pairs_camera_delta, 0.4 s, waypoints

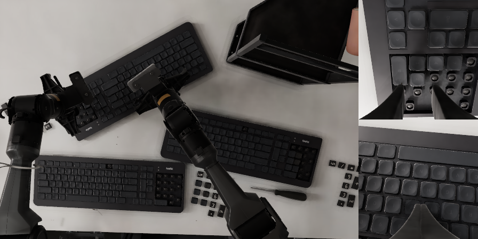R -65 -107 842, -31 -51 80, 80 -59 -7, 0. L -289 -42 836, 3 -10 100, 45 89 7, 30. Camera 872, -2 10 -99

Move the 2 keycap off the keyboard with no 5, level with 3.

R: position x=+9 y=+9 z=+27 rotation rx=-2.2 ry=+1.6 rz=+0.2 | L: position x=+8 y=-4 z=+23 rotation rx=-0.7 ry=-0.1 rz=-0.6 grip=+1
